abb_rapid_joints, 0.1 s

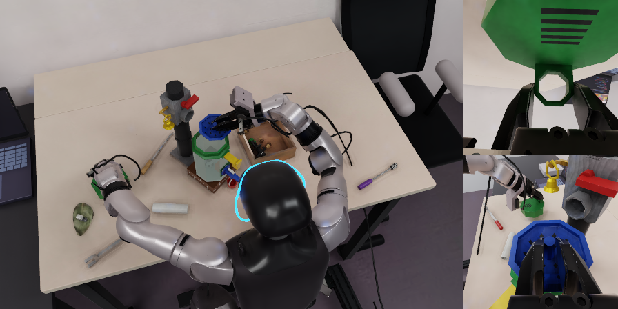R joints -80 -38 24 12 43 52 53, 355 24 233, 22 91 -35, 97 -24 -1, 11. L joints -89 67 -100 50 59 -33 -10, 410 351 83, 66 25 -71, -36 93 -1, 38. Camera -237 159 1067, 50 -15 -85, -29 -96 0
T_ROB_R: MoveAbsJ [-79.7,-38.0,24.3,12.2,42.7,52.3,53.1], vmax, fine, tool0;
T_ROB_R: g_MoveTo 10.7;
T_ROB_L: MoveAbsJ [-89.3,67.4,-100.4,50.0,58.8,-32.5,-9.7], vmax, fine, tool0;
T_ROB_L: g_MoveTo 38.1;

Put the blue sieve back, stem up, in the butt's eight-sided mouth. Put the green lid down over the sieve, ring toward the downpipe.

T_ROB_R: MoveAbsJ [-81.3,-35.7,26.2,12.8,42.0,52.0,53.3], vmax, fine, tool0;
T_ROB_R: g_MoveTo 0.0;
T_ROB_L: g_MoveTo 0.0;
